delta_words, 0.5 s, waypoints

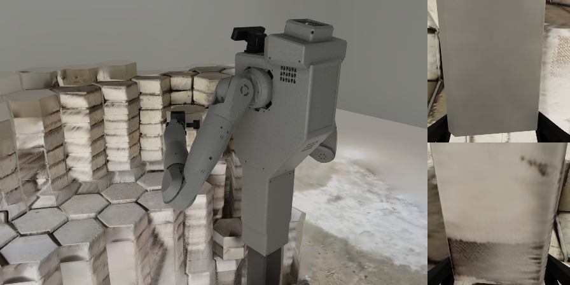R -29 543 1913, -96 13 26, -12 -99 5, 74. L -166 544 1793, 4 13 99, 3 99 -13, 74. Camera 1836, 0 34 94, 100 0 0

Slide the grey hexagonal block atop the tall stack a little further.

R left 6 away 4 tipaway 1 tipleft 1 close 42 L left 4 up 10 away 4 tipaway 1 tipleft 1 close 41
